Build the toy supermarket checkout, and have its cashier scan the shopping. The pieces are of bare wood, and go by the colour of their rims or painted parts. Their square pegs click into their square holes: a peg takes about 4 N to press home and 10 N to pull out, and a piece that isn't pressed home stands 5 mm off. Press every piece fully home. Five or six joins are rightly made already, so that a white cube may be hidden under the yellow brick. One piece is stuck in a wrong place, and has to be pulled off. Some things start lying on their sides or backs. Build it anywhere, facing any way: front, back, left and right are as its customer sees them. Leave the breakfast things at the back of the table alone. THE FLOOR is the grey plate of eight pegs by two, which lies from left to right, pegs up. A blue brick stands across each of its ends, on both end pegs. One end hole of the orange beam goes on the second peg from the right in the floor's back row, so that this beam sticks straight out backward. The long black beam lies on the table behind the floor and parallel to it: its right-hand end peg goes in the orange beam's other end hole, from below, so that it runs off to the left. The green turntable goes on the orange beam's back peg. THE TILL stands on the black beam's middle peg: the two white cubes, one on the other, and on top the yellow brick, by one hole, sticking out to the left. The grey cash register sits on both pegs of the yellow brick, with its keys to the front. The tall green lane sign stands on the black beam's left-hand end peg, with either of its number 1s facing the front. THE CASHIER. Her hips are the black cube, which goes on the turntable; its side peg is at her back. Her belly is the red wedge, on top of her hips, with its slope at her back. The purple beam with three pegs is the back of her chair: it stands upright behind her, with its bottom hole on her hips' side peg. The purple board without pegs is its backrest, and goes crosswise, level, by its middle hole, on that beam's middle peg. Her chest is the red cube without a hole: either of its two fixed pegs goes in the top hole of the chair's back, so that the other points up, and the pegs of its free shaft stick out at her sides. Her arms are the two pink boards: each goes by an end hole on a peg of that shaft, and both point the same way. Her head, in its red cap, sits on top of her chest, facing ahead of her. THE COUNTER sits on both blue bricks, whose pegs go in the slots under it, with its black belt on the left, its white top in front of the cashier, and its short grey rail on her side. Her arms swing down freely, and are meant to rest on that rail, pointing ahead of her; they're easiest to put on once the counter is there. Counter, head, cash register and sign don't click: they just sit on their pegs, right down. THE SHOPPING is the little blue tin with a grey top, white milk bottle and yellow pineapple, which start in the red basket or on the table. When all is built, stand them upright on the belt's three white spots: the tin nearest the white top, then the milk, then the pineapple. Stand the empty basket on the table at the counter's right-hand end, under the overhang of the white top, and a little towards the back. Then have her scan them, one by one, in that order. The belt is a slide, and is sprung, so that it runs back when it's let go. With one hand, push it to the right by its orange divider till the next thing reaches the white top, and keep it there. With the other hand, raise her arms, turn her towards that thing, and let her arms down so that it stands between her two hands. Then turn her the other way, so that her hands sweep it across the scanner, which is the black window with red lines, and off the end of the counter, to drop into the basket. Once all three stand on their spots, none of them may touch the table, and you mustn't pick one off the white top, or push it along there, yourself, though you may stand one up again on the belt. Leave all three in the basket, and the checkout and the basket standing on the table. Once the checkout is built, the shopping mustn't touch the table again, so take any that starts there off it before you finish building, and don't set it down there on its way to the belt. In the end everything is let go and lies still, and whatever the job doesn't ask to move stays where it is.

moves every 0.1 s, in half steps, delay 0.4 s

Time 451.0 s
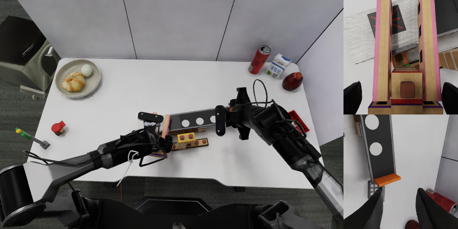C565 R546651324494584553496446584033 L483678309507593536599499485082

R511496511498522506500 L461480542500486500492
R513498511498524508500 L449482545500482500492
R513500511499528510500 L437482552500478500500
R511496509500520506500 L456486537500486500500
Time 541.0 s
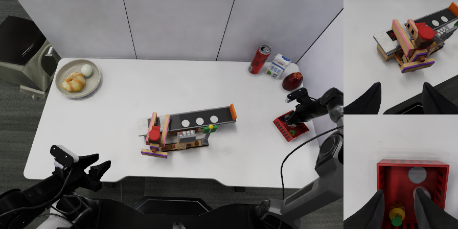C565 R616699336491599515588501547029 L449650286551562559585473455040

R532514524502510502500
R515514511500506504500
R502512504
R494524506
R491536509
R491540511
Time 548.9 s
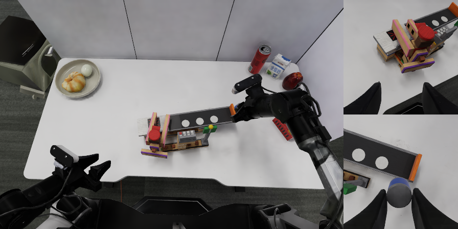C565 R551654326484591538588496547023 L449650286551562559585473455040

R422518503494500502490
R444514503
R446522505494502500490
R440530510494500500490
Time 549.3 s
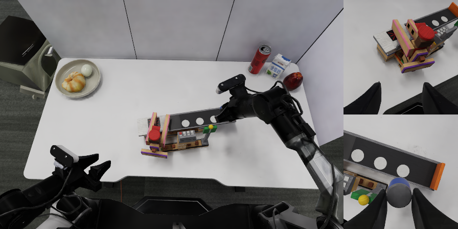C565 R539654326481591536588500547023 L449650286551562559585473455040

R432540510492500498490
R450530509
R455536515494502498490
R455546519494500496490
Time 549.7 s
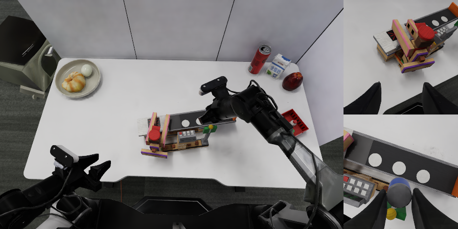C565 R528658325481593531588502548023 L449650286551562559585473455040

R451556519494500494490
R463544514496500496490
R473540516496500496490
R481534517498500498490
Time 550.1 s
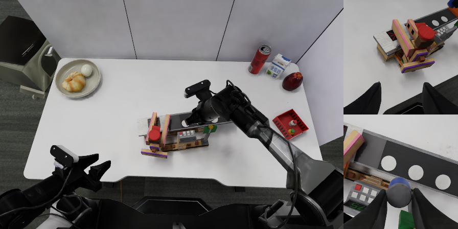C565 R519666326483595525588504547023 L449650286551562559585473455040

R485534517498500498490
R487530515500500498490
R487522515500500498490
R489516513
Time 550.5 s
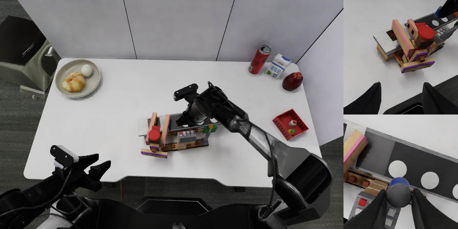C565 R514674327486597520588503548023 L449650286551562559585473455040

R491514513502500500490
R493512510
R493512512502500500490
R493512512500500500490
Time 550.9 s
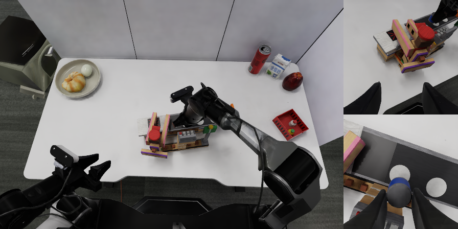C565 R512680328489598516588502547023 L449650286551562559585473455040

R493508510
R496504508
R498498506
R498496506
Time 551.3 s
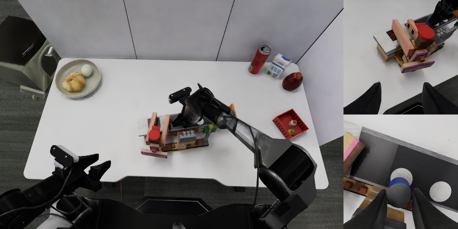C565 R511683328490598515588502547023 L449650286551562559585473455040

R498496506
R498498506
R498498506
R498498506
R500498504
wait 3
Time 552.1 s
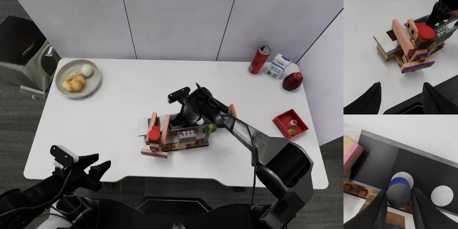C565 R510684329490598514588502547023 L449650286551562559585473455040

hold
R506498500500500498490
R512496497500500496490
R512504497
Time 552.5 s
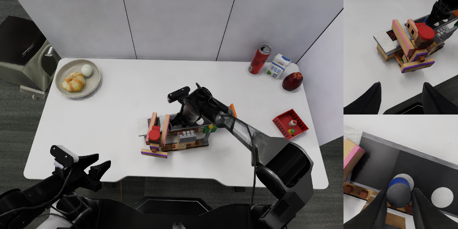C565 R510684329490598515588502547023 L449650286551562559585473455040

R510512497
R508516496
R508520498
R508522498
R506522498
R506520498
R506520498
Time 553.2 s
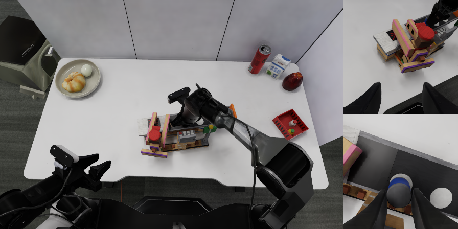C565 R511684329490598515588501548023 L449650286551562559585473455040

R508516498
R508514496
R508512496
R508510498
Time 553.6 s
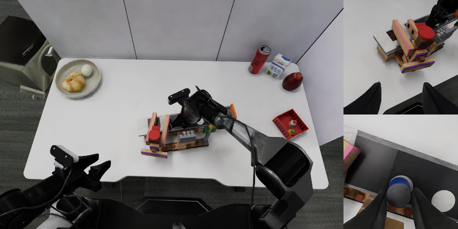C565 R510686329490598516588501548023 L449650286551562559585473455040

R508510498
R508508498
R506508498
R504506500
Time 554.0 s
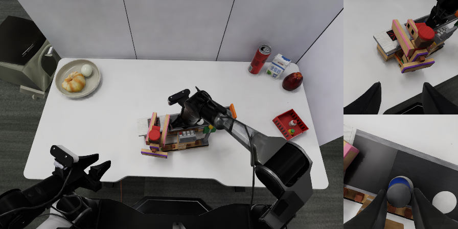C565 R511688329490598516588501548023 L449650286551562559585473455040

R504502500
hold
hold
hold
R500500500498502500516
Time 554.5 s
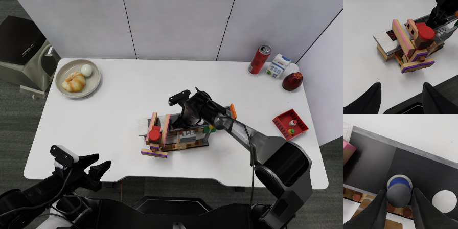C565 R511689329491598515588500548023 L449650286551562559585473455040

R500500500498502500516
R500500500500500500512
hold
hold
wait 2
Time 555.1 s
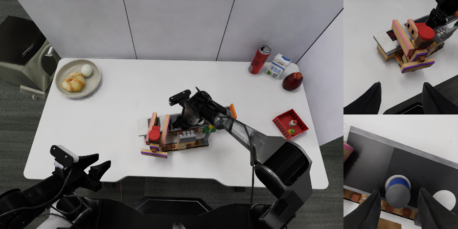C565 R512689329491598515588500547036 L449650286551562559585473455040

R498484496
R498470492
R501446488
R503424488
R523430511504510504500
R538448536506522506500
R549464549506528506500
R560472556506532506500
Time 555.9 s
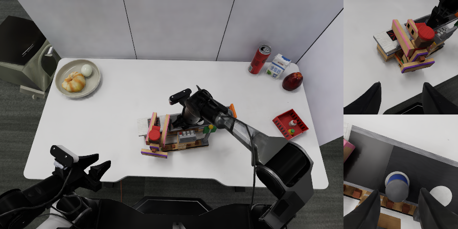C565 R512685329492599515588500547037 L449650286551562559585473455040

R567478554506532504500
R567482548506530504500
R571484544504532504500
R573486544504532504500
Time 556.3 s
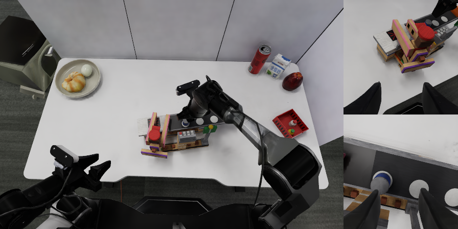C565 R518678333492598517593501537037 L449650286551562559585473455040

R569486542506530502500
R572490538506532502500
R576494533504532502500
R576496531504530502500
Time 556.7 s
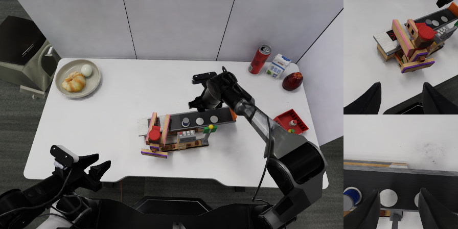C565 R529677341494598519598502520037 L449650286551562559585473455040

R578500527504530502500
R580502525504532500500
R577504521502532500500
R581508517502532500505
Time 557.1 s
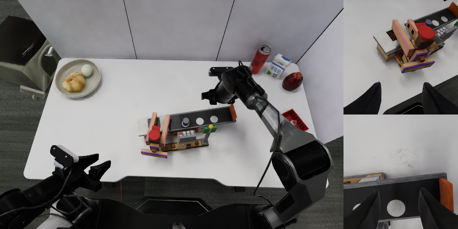C565 R542677346498598520600502502037 L449650286551562559585473455040

R585512513500532500505
R581514511500530500500
R583516507500530500500
R584518503500532500500
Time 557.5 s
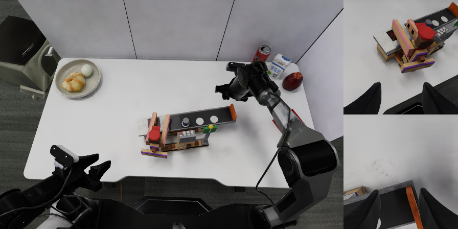C565 R554678350501598521599502484038 L449650286551562559585473455040

R582520501500530500500
R582522497500530500500
R582522495500530500500
R580522493498530500500
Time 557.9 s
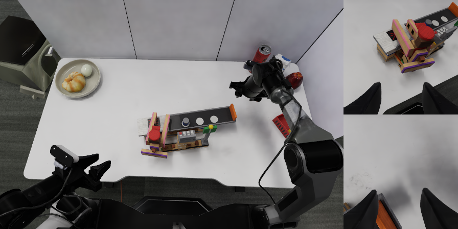C565 R568679352505598520594503466041 L449650286551562559585473455040

R581522489498532500500
R583524485498532500500
R581526483500530500500
R579528479500530498500
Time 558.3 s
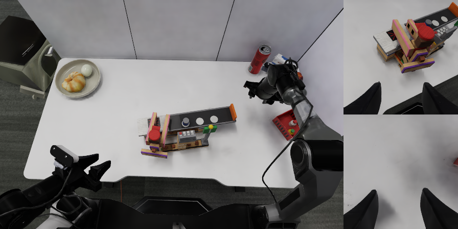C565 R582683351508598518587502450041 L449650286551562559585473455040

R579530477500530498500
R577530475498530500500
R576532471498530500500
R576534469498532500500
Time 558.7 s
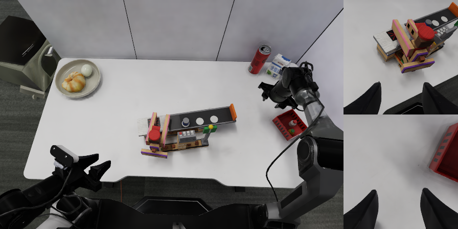C565 R594686349510598515577502437041 L449650286551562559585473455040

R570534470500530500500
R551524477500520500500
R539522480500516500500
R533522482500514500500
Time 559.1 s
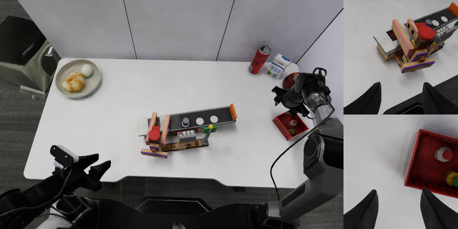C565 R608691344513599511563501423041 L449650286551562559585473455040

R531524482500514500500
R529522484500512498500
R523518487500510498500
R519514489502508500500
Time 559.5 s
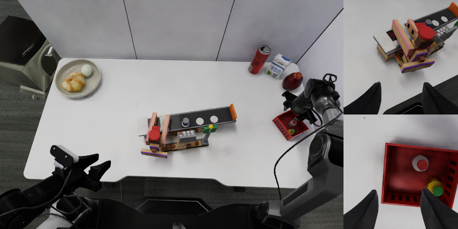C565 R616695340514599509553501415041 L449650286551562559585473455040

R517512491502506500500
R515512491500506500500
R514512493
R513512491500506500500
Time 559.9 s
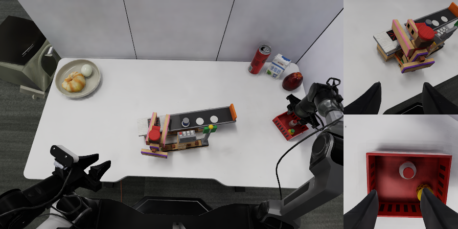C565 R620698338514599508547500412041 L449650286551562559585473455040

R510510493
R506506496
R504504500
R504504500
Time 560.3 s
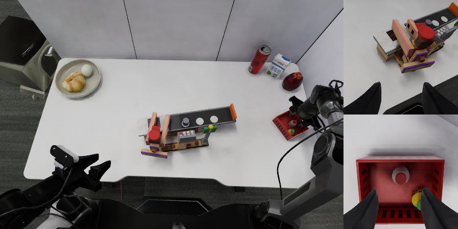C565 R623699336514599508544500410041 L449650286551562559585473455040

R504504500
R502502500
hold
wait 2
R502512504500498500500
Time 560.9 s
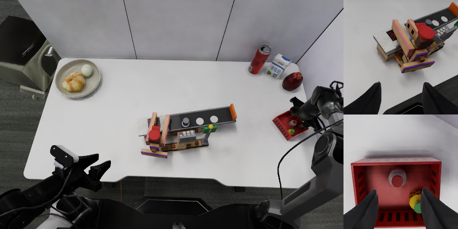C565 R624700336514599507543501410041 L449650286551562559585473455040

R503524510500496502500
R504534508
R504534506
R504528506
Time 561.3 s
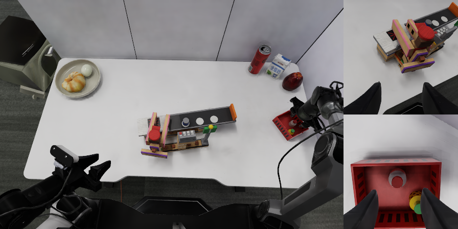C565 R624700336515599508543501410041 L449650286551562559585473455040

R502522504
R500518504
R500518504
R500516502
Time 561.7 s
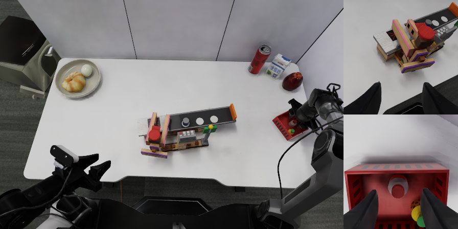C565 R625705337514599508543501410041 L449650286551562559585473455040

R502514502
R502514502
R502510502
R500506500
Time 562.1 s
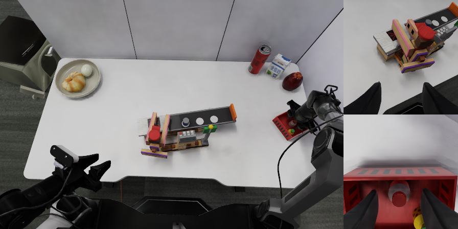C565 R625708337514599508543501410041 L449650286551562559585473455040

hold
hold
R500500500500500500460
R500500500500500500460
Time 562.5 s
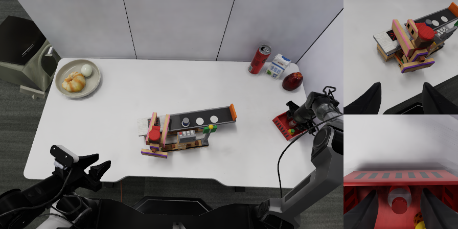C565 R625711337514599508544501410041 L449650286551562559585473455040

R500500500500500500473
R500500500500500500478
R500500500500500500478
R500500500500500500478
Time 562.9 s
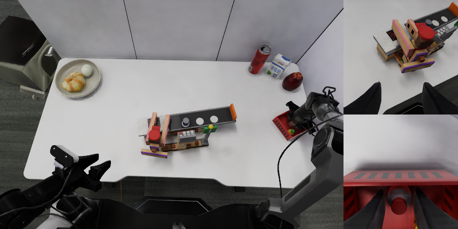C565 R625711337514599508544501410025 L449650286551562559585473455040

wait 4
R500476500
R500452502
R486428505502496498490
R473408512508490496490
R453390517512484495490
R435380520514478493490
R419378519514474495490
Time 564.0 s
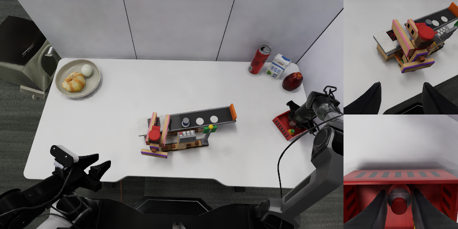C565 R625709337514599508544501410023 L449650286551562559585473455040

R411380519516472495490
R401388518516468497490
R393394517516466497490
R385402515514462497490
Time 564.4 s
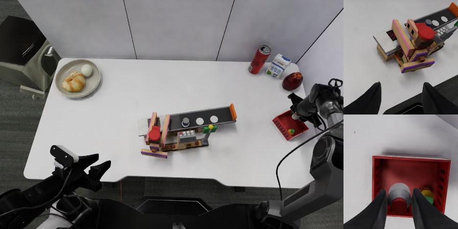C565 R619692339517597514551504414023 L449650286551562559585473455040

R378408511514460499490
R388426507512462499490
R398440504510466501490
R406448504508468502490
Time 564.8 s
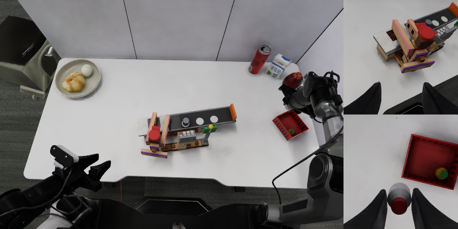C565 R604676341516596524566508425023 L449650286551562559585473455040

R434462502506478502490
R432466500504478502490
R422468499504474502490
R406466498504468502490
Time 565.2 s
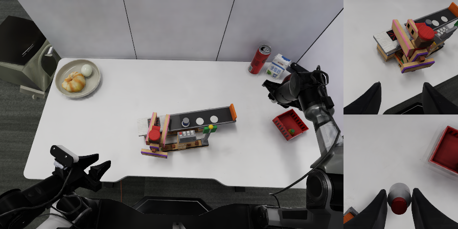C565 R589667342512594532578510439023 L449650286551562559585473455040

R402470496504466502490
R399476494504466502490
R401482494502466502490
R403490492500466502490
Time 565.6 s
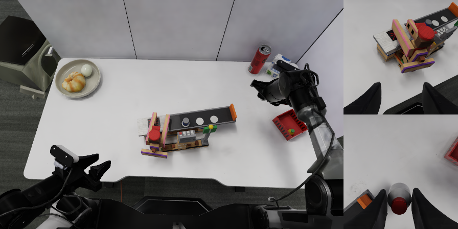C565 R576663343508594535587511452023 L449650286551562559585473455040

R403498490498466500490
R403508488496466500490
R431504490496478500490
R433512490496478500490
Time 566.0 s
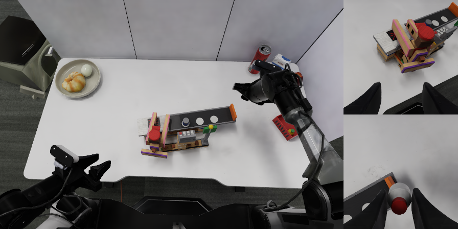C565 R561661342502593536594510469023 L449650286551562559585473455040

R427520488494476500490
R415530485492472498490
R435520490494478500490
R439526490494480498490
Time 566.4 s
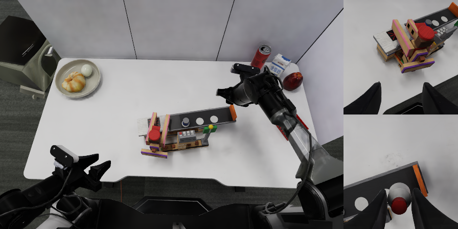C565 R549663340497594534598509484023 L449650286551562559585473455040

R437534488492480498490
R431542486490478499490
R445532489494482498490
R455528489494486500490
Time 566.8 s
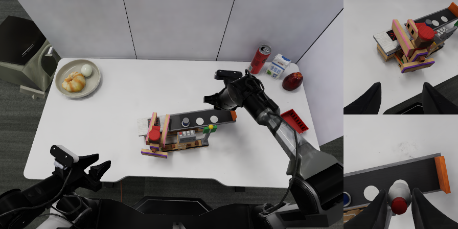C565 R539669338496596529600506496023 L449650286551562559585473455040

R461526488494488500490
R465528488494488498490
R469526488494490498490
R473522488494492500490
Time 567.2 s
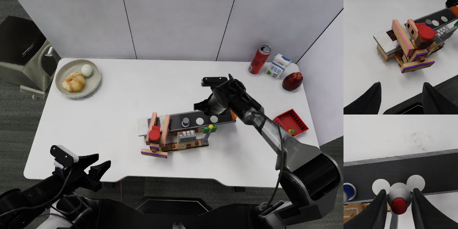C565 R532676335496597523600503505023 L449650286551562559585473455040

R477518489496494500490
R479516489496494500490
R477514489496494500490
R479514489496494500490
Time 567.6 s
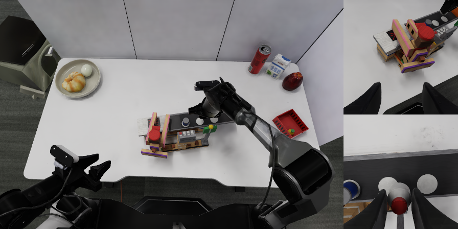C565 R528680334497598519600501510023 L449650286551562559585473455040

R479514491496494500490
R484508493
R486504493
R488500495
